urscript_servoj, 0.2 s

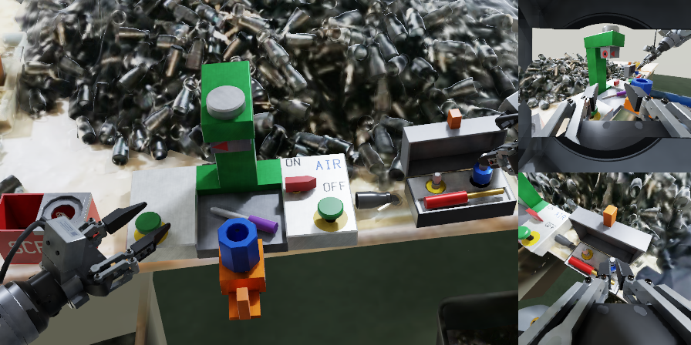R joints 56 36 -106 75 97 -25 -20, 695 -318 78, 59 35 -73, 50 -86 -1, 12. L joints -15 -26 71 -93 -81 -25 20, 611 139 122, 62 -78 0, -78 -62 0, 50. Camera -4 -1 850, 68 0 -73, -8 -99 -7
servoj([0.9781, 0.6355, -1.8566, 1.3160, 1.6900, -0.4374, -0.3553]) # right
rq_move(225) # right
servoj([-0.2649, -0.4508, 1.2403, -1.6224, -1.4136, -0.4361, 0.3527]) # left
rq_move(126) # left

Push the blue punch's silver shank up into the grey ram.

servoj([1.0463, 0.6323, -1.8468, 1.3293, 1.6918, -0.5027, -0.3723]) # right
rq_move(255) # right
rq_move(124) # left
